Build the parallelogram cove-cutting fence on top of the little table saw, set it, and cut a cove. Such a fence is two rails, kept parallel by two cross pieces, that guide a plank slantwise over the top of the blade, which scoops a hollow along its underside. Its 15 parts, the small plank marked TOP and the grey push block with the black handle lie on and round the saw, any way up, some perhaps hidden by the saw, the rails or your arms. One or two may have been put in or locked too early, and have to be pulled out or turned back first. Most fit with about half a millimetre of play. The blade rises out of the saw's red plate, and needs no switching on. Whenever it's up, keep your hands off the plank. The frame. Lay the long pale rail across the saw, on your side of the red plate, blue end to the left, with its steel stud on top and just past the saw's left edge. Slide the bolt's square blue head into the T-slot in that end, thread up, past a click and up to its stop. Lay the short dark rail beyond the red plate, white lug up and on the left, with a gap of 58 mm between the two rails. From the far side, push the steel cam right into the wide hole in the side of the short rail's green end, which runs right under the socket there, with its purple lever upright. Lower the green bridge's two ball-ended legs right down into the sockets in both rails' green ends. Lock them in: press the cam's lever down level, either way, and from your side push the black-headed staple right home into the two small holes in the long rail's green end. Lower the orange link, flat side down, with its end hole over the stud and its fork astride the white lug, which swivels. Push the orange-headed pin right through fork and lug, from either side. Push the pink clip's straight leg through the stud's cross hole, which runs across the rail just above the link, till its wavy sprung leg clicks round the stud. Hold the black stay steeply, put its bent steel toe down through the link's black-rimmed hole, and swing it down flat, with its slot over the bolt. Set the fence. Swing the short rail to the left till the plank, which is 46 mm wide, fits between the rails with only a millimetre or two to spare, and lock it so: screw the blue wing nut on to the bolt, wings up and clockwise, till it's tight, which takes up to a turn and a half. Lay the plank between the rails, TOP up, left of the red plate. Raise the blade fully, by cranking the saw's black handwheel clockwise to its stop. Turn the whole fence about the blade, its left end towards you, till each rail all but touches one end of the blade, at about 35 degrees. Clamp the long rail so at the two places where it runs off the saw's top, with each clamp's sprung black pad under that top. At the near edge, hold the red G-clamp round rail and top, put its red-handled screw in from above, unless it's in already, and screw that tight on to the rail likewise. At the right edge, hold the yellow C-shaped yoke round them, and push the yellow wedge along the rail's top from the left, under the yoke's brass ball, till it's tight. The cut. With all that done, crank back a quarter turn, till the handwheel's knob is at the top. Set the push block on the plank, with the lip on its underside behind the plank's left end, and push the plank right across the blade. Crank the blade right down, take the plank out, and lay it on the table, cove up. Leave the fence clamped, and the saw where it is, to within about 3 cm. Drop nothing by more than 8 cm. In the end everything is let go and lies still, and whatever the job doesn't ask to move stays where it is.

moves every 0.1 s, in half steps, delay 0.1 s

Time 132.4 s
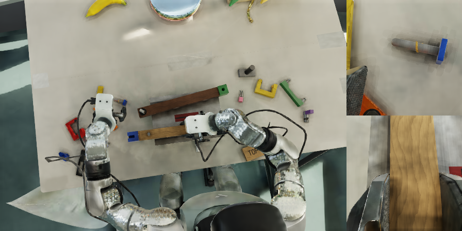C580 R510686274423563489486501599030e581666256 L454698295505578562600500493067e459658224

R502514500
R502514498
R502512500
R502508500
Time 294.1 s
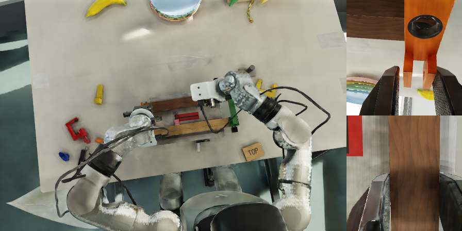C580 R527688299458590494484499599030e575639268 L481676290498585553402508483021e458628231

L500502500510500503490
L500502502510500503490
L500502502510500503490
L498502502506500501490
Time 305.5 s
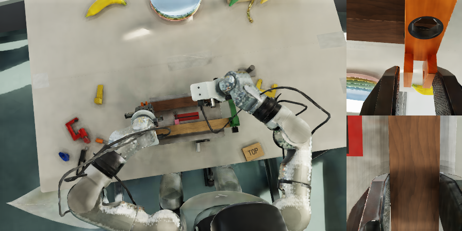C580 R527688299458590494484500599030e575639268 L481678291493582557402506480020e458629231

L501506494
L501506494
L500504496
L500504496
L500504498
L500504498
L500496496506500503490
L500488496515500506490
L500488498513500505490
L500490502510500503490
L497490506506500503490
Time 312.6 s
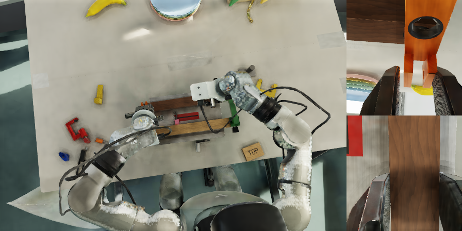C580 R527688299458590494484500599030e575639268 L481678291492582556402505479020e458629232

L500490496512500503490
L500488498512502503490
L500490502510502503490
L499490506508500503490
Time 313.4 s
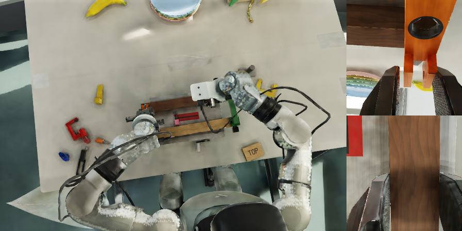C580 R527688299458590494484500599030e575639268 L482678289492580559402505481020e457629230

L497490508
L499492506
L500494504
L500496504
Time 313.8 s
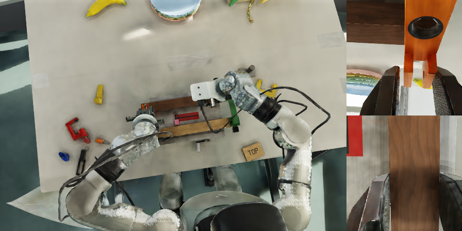C580 R527688299458590494484500599030e575639268 L482677289492580560402504481020e457629230

L500496502
hold
hold
hold
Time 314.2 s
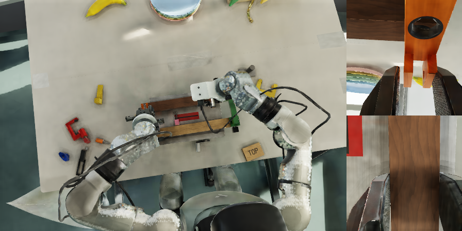C580 R527688299458590494484500599030e575639268 L481677290492579561402504481020e457628230

hold
L500492500
L500486500
L498488498496490498490
L495494493492480495490
L493502491489470493490
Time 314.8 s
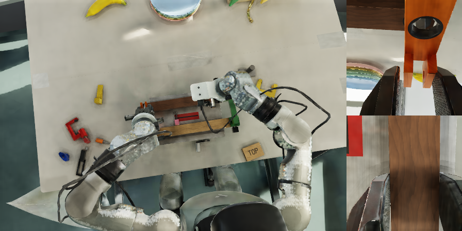C580 R527688299458590494484500599030e575639268 L481674290489579561403504478020e457628230

L493506491487464493490
L493510491487462493490
L491510489487460493490
L489510489487460493490
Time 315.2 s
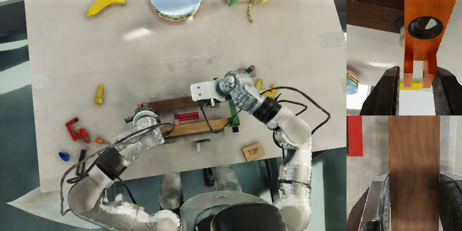C580 R527688299458590494484500599030e575639268 L479675289480582553409505458020e458629233

L489510489487460493490
L493508493491474493490
L496504496494488495490
L500504498
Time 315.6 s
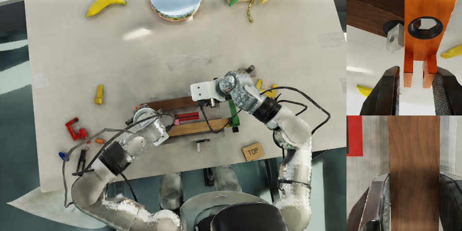C580 R527688299458590494484500599030e575639268 L478676288473586544419505441020e459630235

hold
hold
hold
hold
hold
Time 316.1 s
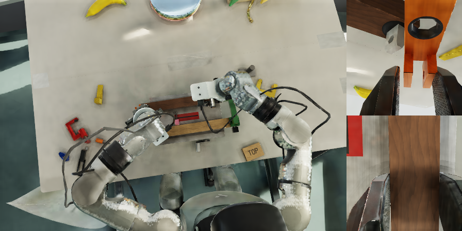C580 R527688299458590494484500599030e575639268 L478676288474586543420505440020e459630235

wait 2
L502500502500516500490
L504500504500532502490
L506500505502544502490
L507500507502546502490
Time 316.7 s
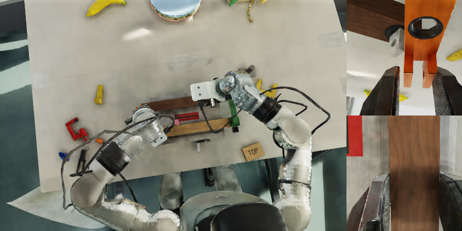C580 R527688299458590494484500599030e575639268 L478676288479587545414505450020e459629234

L505500507502546504490
L505500507502546504490
L504500504502546504490
L504500504502548504490
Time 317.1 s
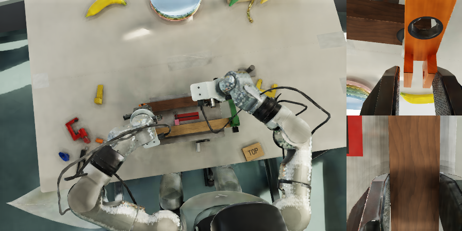C580 R527688299458590494484500599030e575639268 L480677289492586550403505475020e458628232

L504500504502548504490
L501500506504546504490
L498498504502528502490
L496498502502512502490
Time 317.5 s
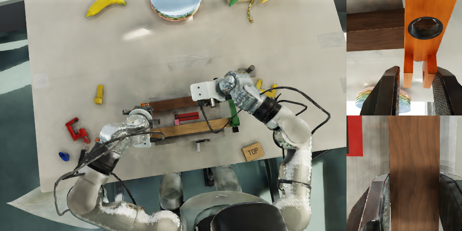C580 R527688299458590494484500599030e575639268 L482677290505586551400505503020e458627232

L496498500
L498496502
hold
hold
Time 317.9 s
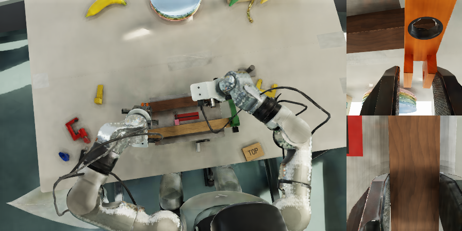C580 R527688299458590494484500599030e575639268 L481677290506586551400504506020e458627232

L498502502498500502490
L500506502492500501490
L500508502490500501490
L498510500488498501490
L498512498486498500490
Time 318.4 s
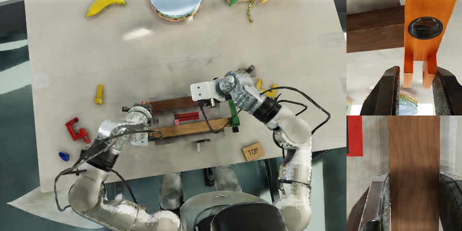C580 R527688299458590494484500599030e575639268 L481677291506587548400503506020e459628234

L498512498486500500490
L498510496488500501490
L498510496488498501490
L500508496490498499490
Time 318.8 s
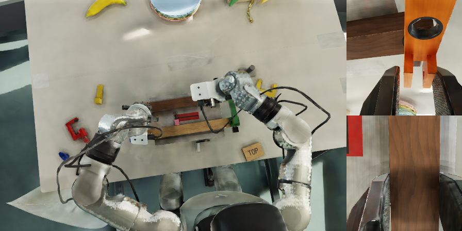C580 R527688299458590494484500599030e575639268 L481679291505590542400503506020e460628236

L500506498494500499490
L500504498
hold
hold
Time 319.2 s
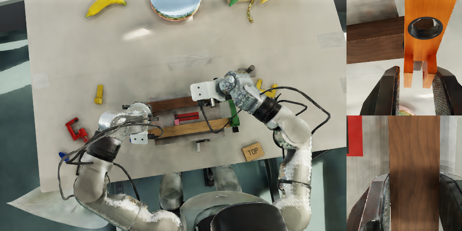C580 R527688299458590494484500599030e575639268 L481679291505592540400503506020e461628238

hold
hold
hold
hold
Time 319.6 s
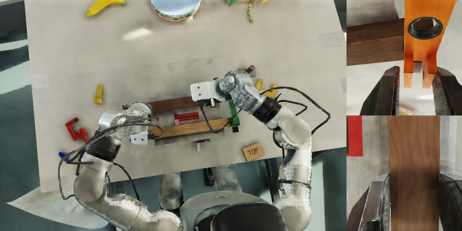C580 R527688299458590494484500599030e575639268 L481680290505592539400503506020e461628238

L500500500502490500490
L500500500502480500490
L502500498504472498490
L502502496502470496490
L503502494502470496490
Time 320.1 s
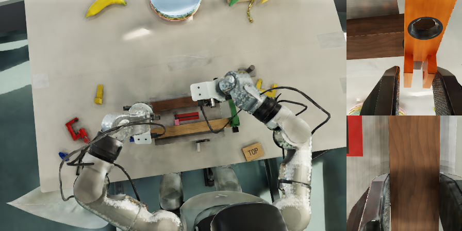C580 R527688299458590494484500599030e575639268 L481679291500591542400502495020e461628237

L503502494500468498490
L503502494500478498490
L502502496498490498490
L502504496
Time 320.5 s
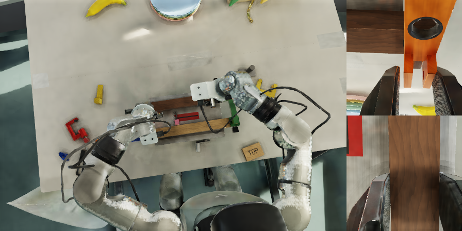C580 R527688299458590494484500599030e575639268 L481679291494590543402502481020e460628237

L500504496
L500504498
L500504498
hold
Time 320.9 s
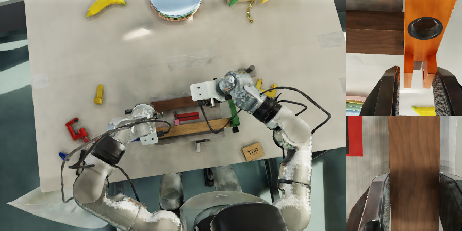C580 R527688299458590494484500599030e575639268 L481679290494590542402503480020e460628237

hold
hold
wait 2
L500500498504498500490
L498502498
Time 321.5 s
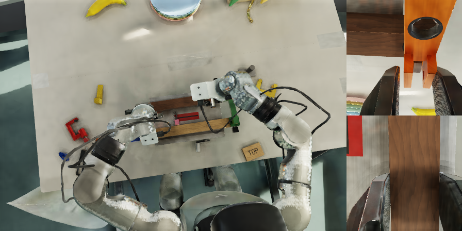C580 R527688299458590494484500599030e575639268 L481680290494591542402503480020e460629236

L500500500510500501490
L498498504512500501490
L498496504512500503490
L498500504512500503490
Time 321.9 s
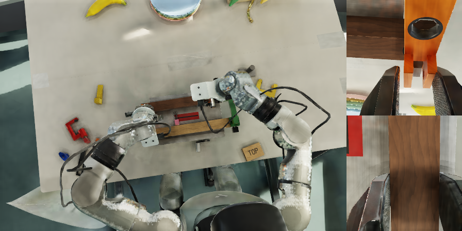C580 R527688299458590494484500599030e575639268 L481680289494589545402504480020e459629235

L498500502512500503490
L500502502512500503490
L500502502508500503490
hold
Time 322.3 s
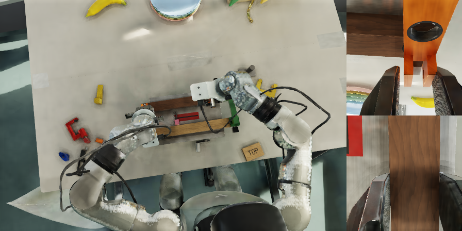C580 R527688299458590494484500599030e575639268 L481680290493586550402504480020e458629233

hold
hold
L498500502
L496498502
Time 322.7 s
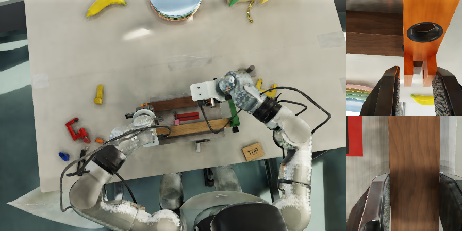C580 R527688299458590494484500599030e575639268 L481680290493586551402504479020e458629233

L496498500
L498498498
L500498496
L502498498
L502498500
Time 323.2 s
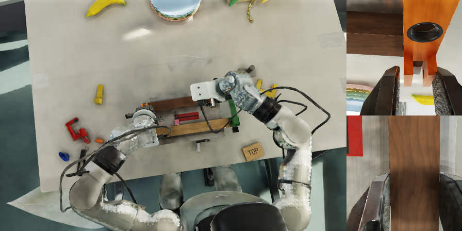C580 R527688299458590494484500599030e575639268 L481680290493585551402504480020e458629233

L500498504
hold
L500498500
hold
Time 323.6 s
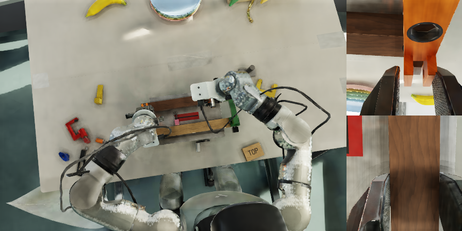C580 R527688299458590494484500599030e575639268 L481680290493586551402504480020e458629233

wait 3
L500496502498500502490
L500492502498502504490
L500494502
hold
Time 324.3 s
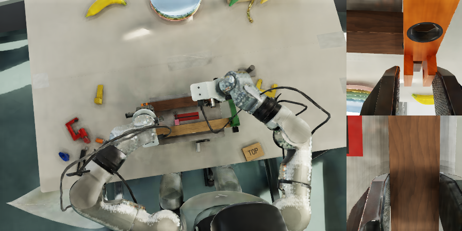C580 R527688299458590494484500599030e575639268 L481679290492586551402502481020e458629233

hold
hold
L500500500502498502490
L500502500504498502490
L500502502508498503490
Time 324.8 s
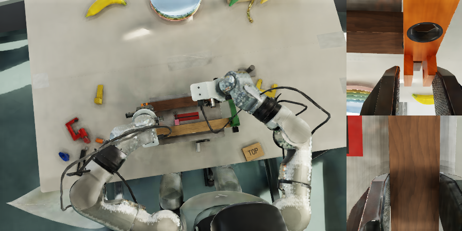C580 R527688299458590494484500599030e575639268 L481679290491586551402502481020e458629234

L500504500510498503490
L498504500512500503490
L500502500514500503490
L500502500508500503490
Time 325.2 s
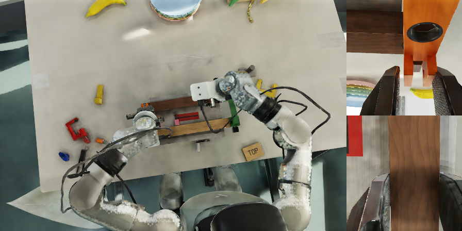C580 R527688299458590494484500599030e575639268 L481680290490583555402501480020e458629233

hold
hold
hold
L500504500
L498508500
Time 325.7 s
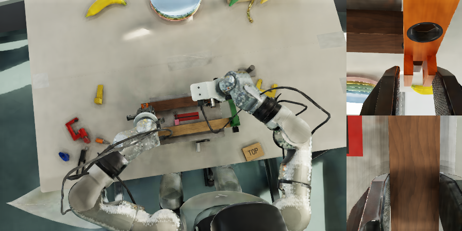C580 R527688299458590494484500599030e575639268 L481680290489581557402501480020e458630232

L500512500
L500516500
L500516500
L500516500
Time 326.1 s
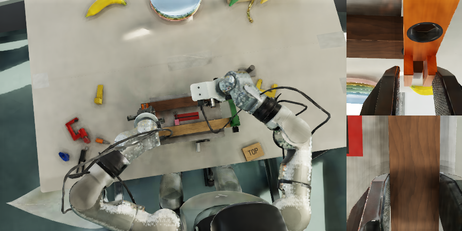C580 R527688299458590494484500599030e575639268 L481681290489581557402501480020e458631232

L500512500
L500506500
hold
hold
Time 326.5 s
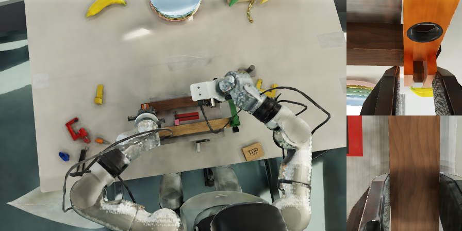C580 R527688299458590494484500599030e575639268 L481683290488581557402501480020e458631233

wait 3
L500500500500500500514
L500500500500500500512
L500500500500500500509
hold
hold
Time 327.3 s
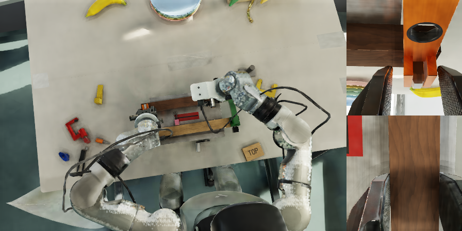C580 R527688299458590494484500599030e575639268 L481683290489581557402501480030e458631232

hold
L501474488
L503448474498498500500
L492442463493488493500
L480450458487478487500
L466470462484468484500
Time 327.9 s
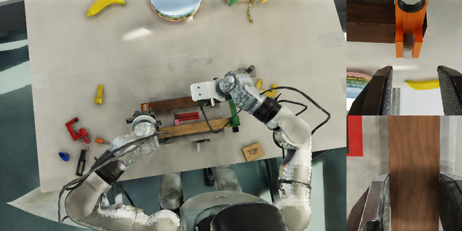C580 R527688299458590494484500599030e575639268 L479675286486582556403501474030e457627229

L461480468484466482500
L457488473484464480500
L455486473484462480500
L456490475484462480500
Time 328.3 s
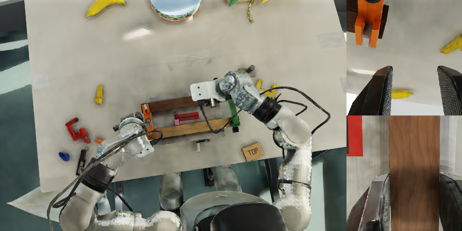C580 R527688299458590494484500599030e575639268 L471671281483588545412506454030e456625223

L456494475484462480500
L454502475484464480500
L455508473484462482500
L453520473484462482500
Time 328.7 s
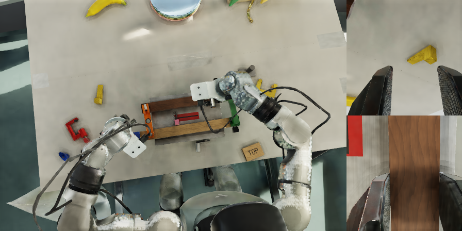C580 R527688299458590494484500599030e575639268 L463670277483593533425510434030e456624221

L453528473484462480500
L450542475484460480500
L452550475484460480500
L452558475486460482500
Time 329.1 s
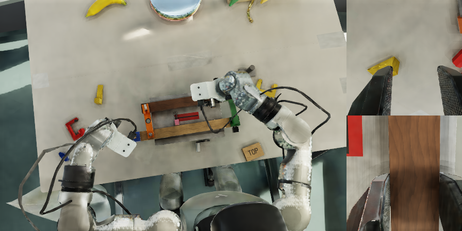C580 R527688299458590494484500599030e575639268 L454676272485597520444508418030e455625220

L454560477486460480500
L456558477488464483500
L462548482490468485500
L467538484491474487500
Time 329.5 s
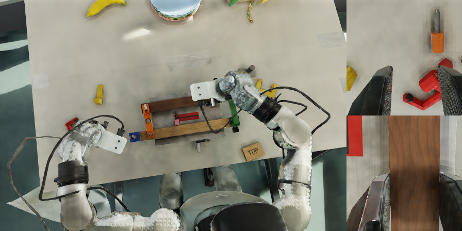C580 R527688299458590494484500599030e575639268 L446687268491599508464505407030e455628223

L481522490495482491500
L483518490497484492500
L485518490497486494500
L483520490497486494500
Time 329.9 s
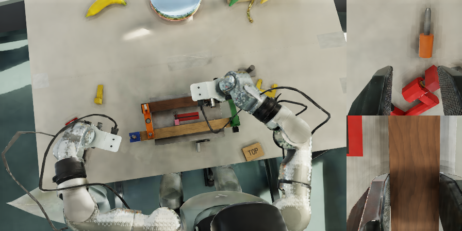C580 R527688299458590494484500599030e575639268 L442691266495600504475503403030e455631225

L487516491497488494500
L489514491497490494500
L489512491497490494500
L489512491496490496500
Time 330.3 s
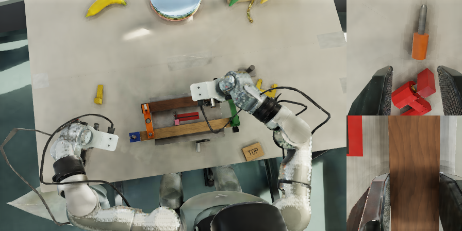C580 R527688299458590494484500599030e575639268 L440694265497600502480501402030e455633227

L489512491496490496500
L493508493498492496500
L495504493498494498500
L497500494
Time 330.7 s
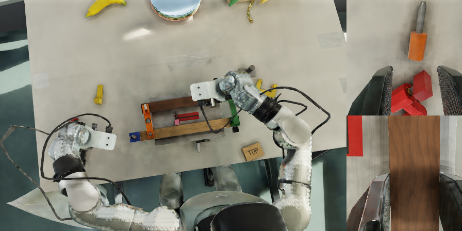C580 R527688299458590494484500599030e575639268 L439696265499600501484501401030e456635228

L499500494
L498502496
L498500496
L498500496
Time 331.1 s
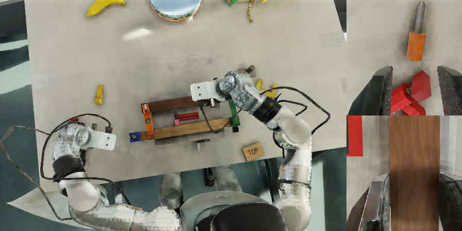C580 R527688299458590494484500599030e575639268 L439696264499600500485500401030e456635228

hold
hold
hold
hold
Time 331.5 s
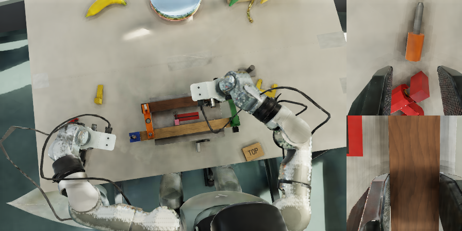C580 R527688299458590494484500599030e575639268 L439696264500600500485500401030e456635228

L498512500501506508500
L500526500502512516500
L498534500502518522500
L498532500502516520500
L496522502502512516500
